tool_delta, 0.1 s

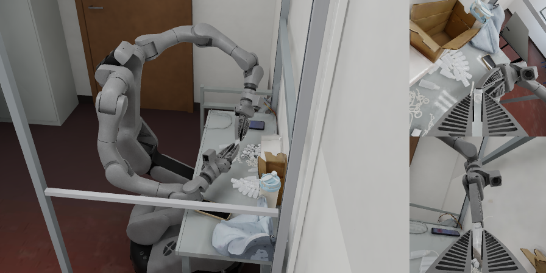R 143 1076 1490, 58 -12 81, 76 -28 -59, 17. L 163 1050 1527, -24 66 -71, -74 -60 -31, 15. Camera 1231, 0 56 83, 100 0 0

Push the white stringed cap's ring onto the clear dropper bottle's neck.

R500500500500500500487 L500500500500500500495
